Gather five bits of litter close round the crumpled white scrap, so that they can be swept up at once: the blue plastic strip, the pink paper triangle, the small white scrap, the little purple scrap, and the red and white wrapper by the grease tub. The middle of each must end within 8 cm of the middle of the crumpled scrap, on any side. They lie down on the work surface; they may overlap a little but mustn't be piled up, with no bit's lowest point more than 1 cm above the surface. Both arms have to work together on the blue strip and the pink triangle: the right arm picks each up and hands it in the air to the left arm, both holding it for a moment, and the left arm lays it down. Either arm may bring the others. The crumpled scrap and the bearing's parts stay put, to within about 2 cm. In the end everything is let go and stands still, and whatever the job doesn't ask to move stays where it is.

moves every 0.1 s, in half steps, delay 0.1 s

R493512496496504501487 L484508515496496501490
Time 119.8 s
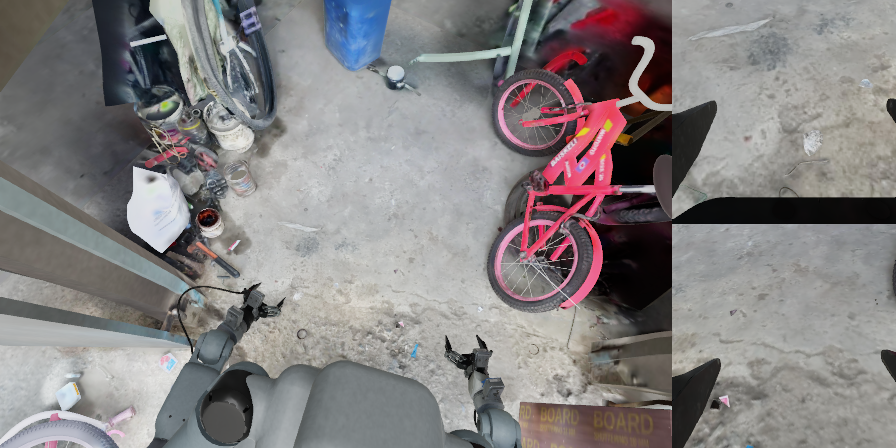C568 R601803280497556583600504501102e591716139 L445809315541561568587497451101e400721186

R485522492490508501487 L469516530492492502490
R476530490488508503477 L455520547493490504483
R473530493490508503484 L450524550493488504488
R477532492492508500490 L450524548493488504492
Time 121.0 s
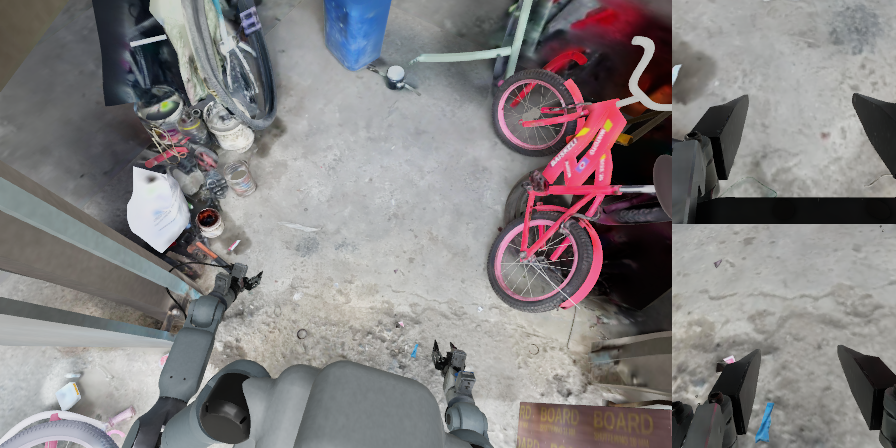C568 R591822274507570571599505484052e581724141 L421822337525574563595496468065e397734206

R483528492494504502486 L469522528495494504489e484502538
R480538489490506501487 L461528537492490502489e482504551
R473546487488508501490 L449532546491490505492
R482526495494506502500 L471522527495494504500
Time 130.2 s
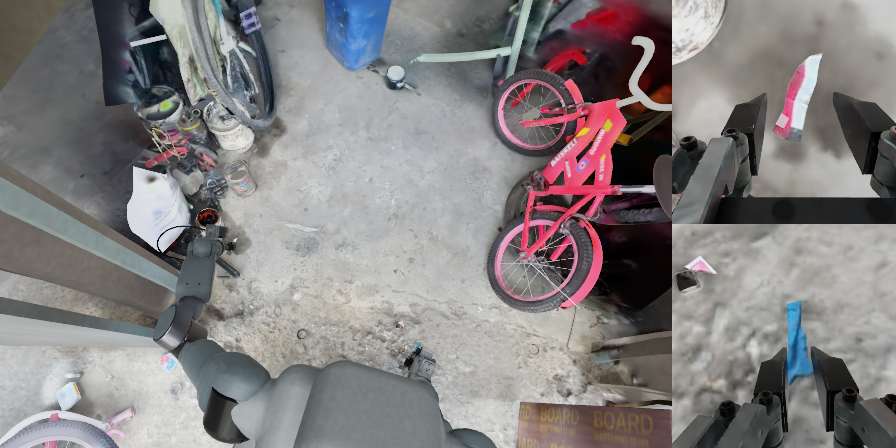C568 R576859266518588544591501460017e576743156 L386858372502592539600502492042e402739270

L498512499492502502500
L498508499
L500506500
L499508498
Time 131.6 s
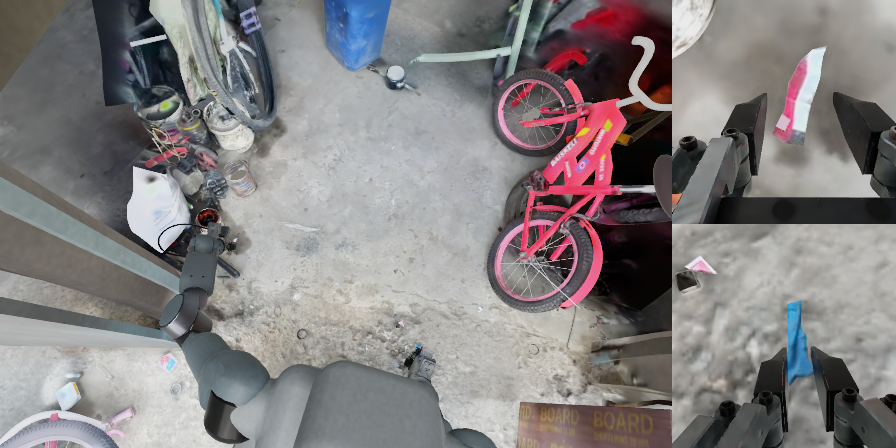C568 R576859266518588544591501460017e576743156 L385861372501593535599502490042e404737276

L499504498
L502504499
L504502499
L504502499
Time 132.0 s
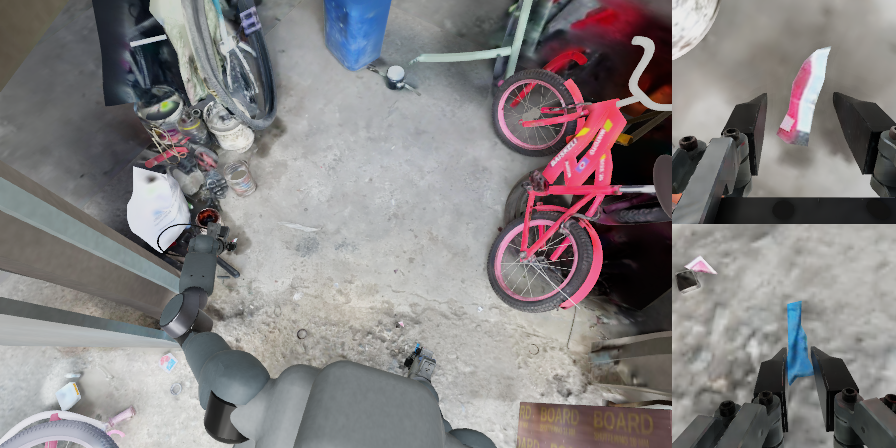C568 R576859266518588544591501460017e576743156 L385861372501593536600502490042e404737276

L504502499
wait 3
L504502499
L506504498
L503504497499500498460
L503504497499502498460
L497502497500500500468
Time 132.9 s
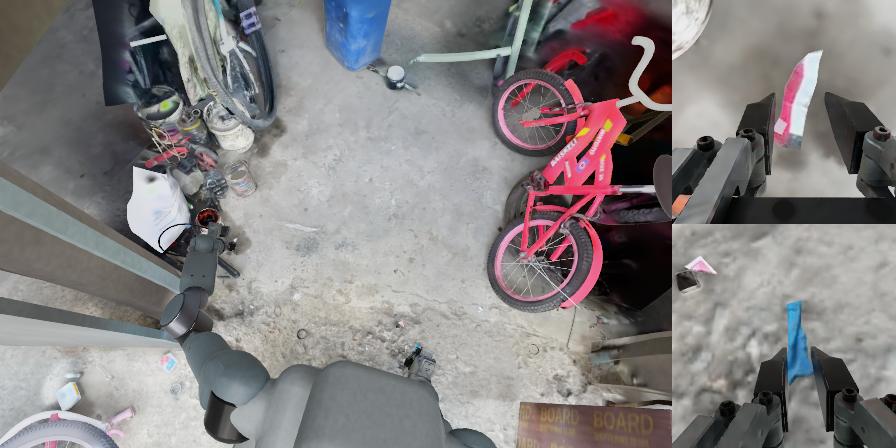C568 R576859266518588544591501460017e576743156 L386861373502593536599501490026e404737276

L494502495499500502480
L494502495499500502480
L494502495498500501480
L495496497
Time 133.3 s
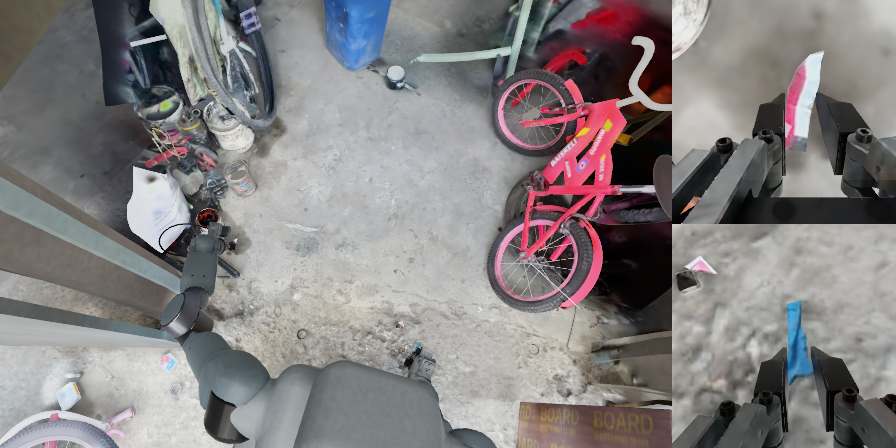C568 R576859266518588544591501460017e576743156 L386861373502593536599502490019e404737276

L496488499
L498468501
L500448506
L502456514
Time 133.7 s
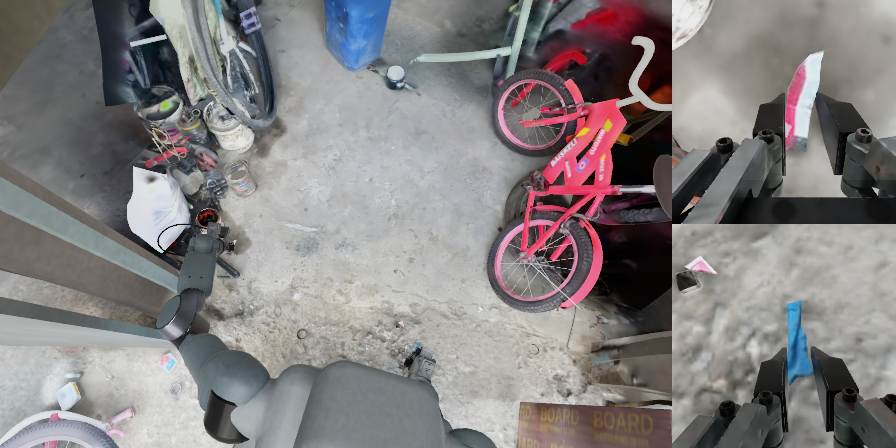C568 R576859266518588544591501460017e576743156 L385858371501594534599502490019e402736274

L506480513
L507494508
L502496506
L502496508
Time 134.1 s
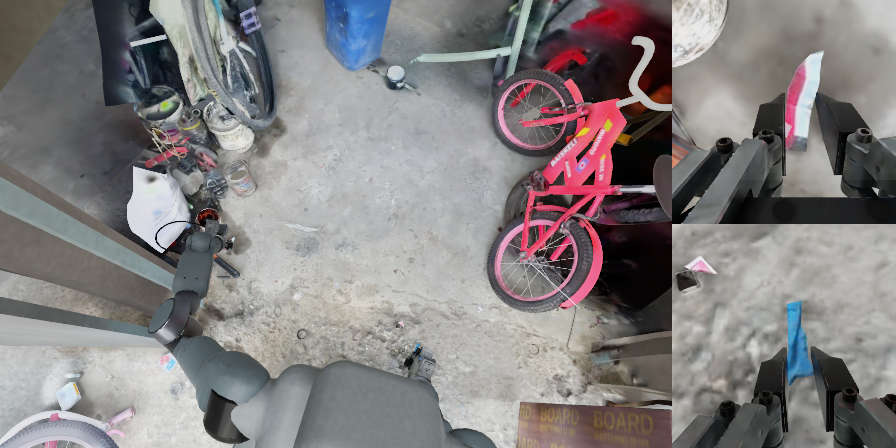C568 R576859266518588544591501460017e576743156 L385855372501594535599502490019e399735272

L502496508
L504496505
L503498503
hold
hold
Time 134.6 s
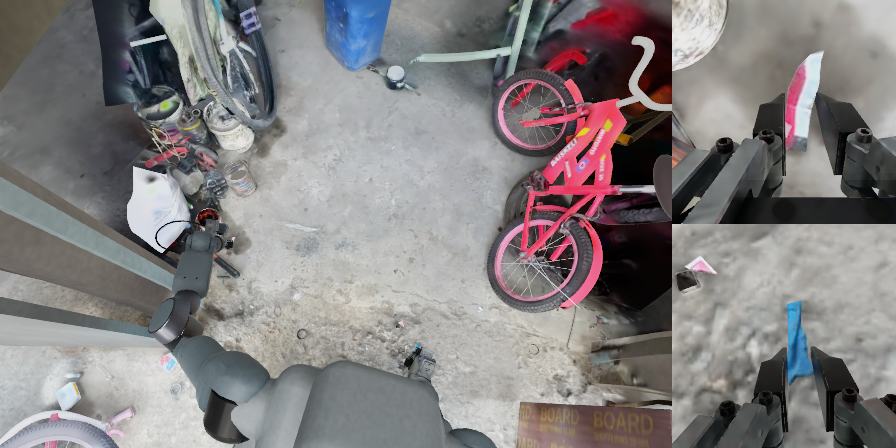C568 R576859266518588544591501460017e577743156 L386855372502594535599502490019e399735272

hold
R498494501500492500490 L510482493502506499490
R496488501500484500490 L521464486502514501490
R495486504500480500490 L534462473501518502490
R489488505501480502490 L552470466500518500490
R488490508501480502490 L560480462500518500490
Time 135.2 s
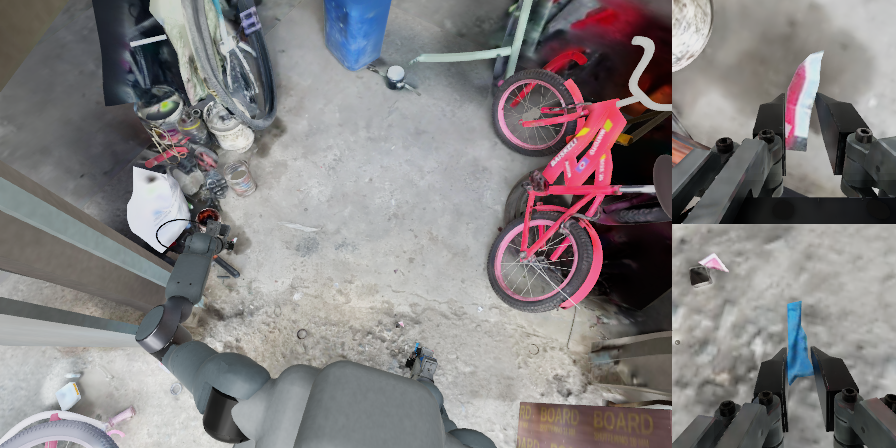C568 R575857266513588546595502470017e582741156 L391849369505593535598502481019e393732266

R488488510502482499490 L559486460501516502490e467472472
R485488513502482499490 L558490458501516502490e468470478
R481490512501480502490e547490517 L561496453499520502490
R482488516502480499490e550492523 L563500452500518500490
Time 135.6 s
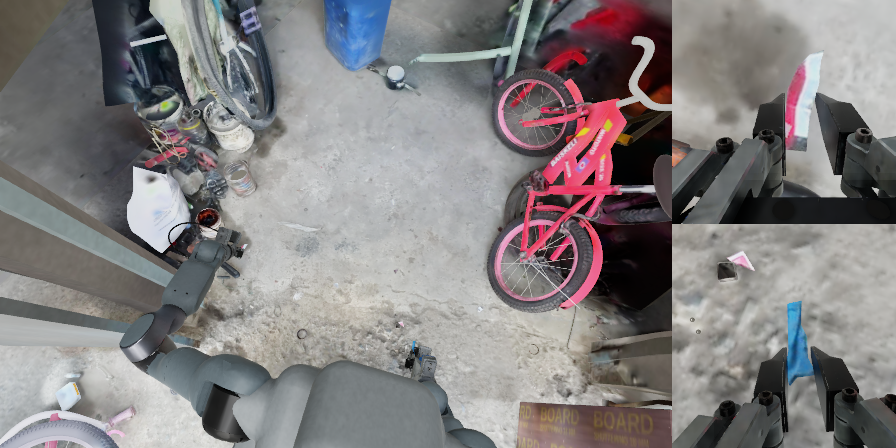C568 R572855268506588547598502483017e589740158 L402846361508593535595503470019e387727260

R480488516502480499490 L562500455500516500490
R474490516502480501490 L561502453500516500490
R478490517500480500490 L562502455501518502490e484478496
R478492517500482500490 L559506453501518502490e486478502
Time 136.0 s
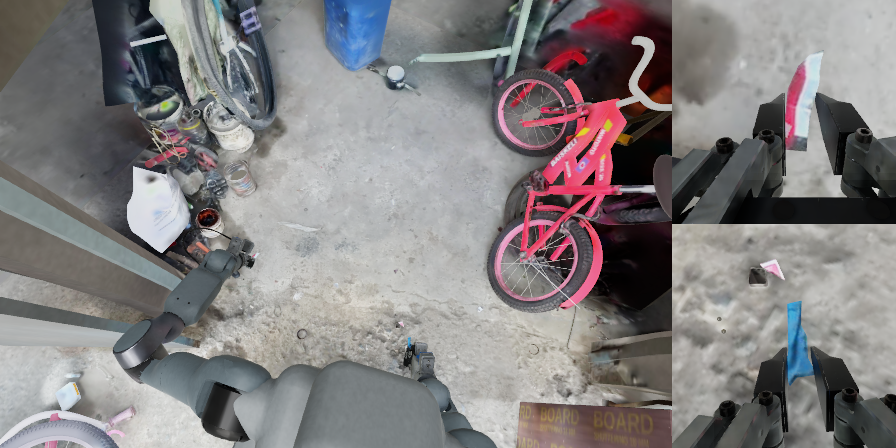C568 R569853271500587549600503495017e596738161 L413846354512593535592503461019e385726256

R475490520502482501490 L559506453499518502490
R475492516502480501490e536496529 L561508453498516501490
R476492518502480499490e539496534 L559512453500516500490
R477492519500480500490 L559514453500518500490
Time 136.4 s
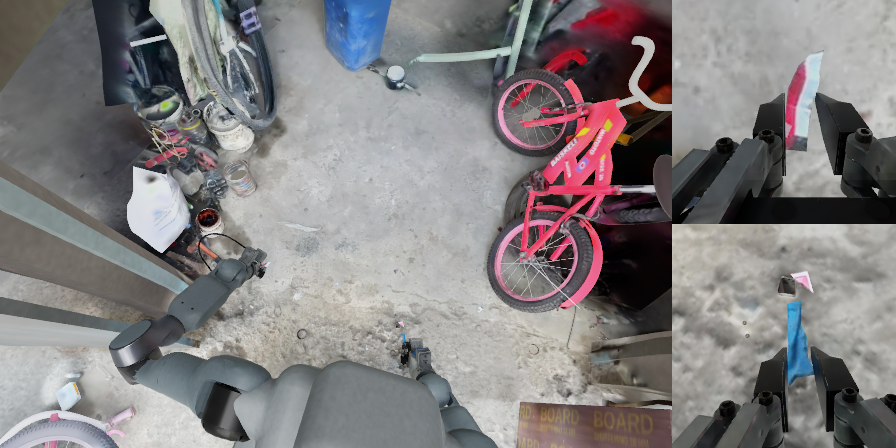C568 R564851274493587549599503510017e602738166 L426848344515593533586504450019e383723256

R472494519501480502490 L563518452500518500490
R477494519502480499490 L562518455501518502490
R477496515502482499490 L556520456498516501490e505502509
R474496516500478500490 L556524456498518501490e506504515
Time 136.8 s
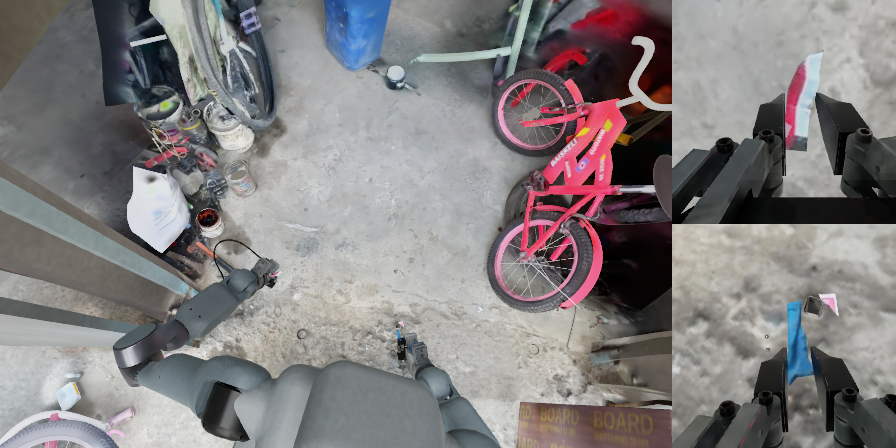C568 R559850278486587548597503522017e606738172 L436851337518593532580505440019e384725254

R470496519500474500490e533498547 L553526459501520502490
R480496516502484499490e528496538 L536518473500514500490
R480496516502482499490 L531522476500512500490
R467496516501474502490 L526528482502514501490
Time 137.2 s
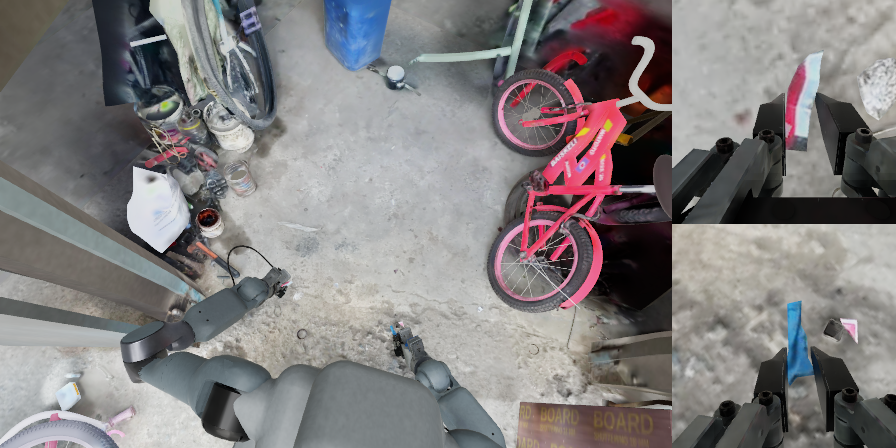C568 R553849281479586546593503538017e612738180 L447856329521593529572505431019e386727256

R468494526502472501490 L523534479498510501490
R468496524502472499490 L508532485
R467498522500472500490 L498520501
R466496525500472500490 L499514498
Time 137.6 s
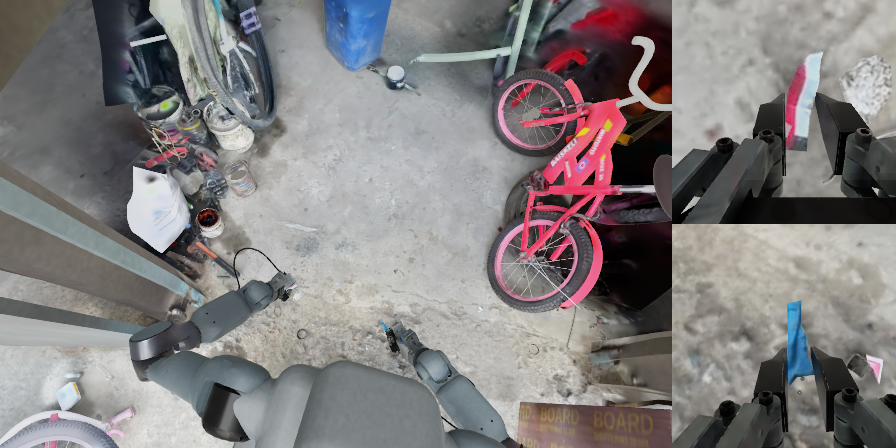C568 R547848285470586542584503553017e614739187 L451861327523593528568505427019e388730257

R466496525502474499490 L498506499500500500514e499494511
R459496525502472501490e512502561 L499502498500500500514e498492513
R461498522502472501490e511502564 L497484497501500502512
R466496525502472499490 L503464495
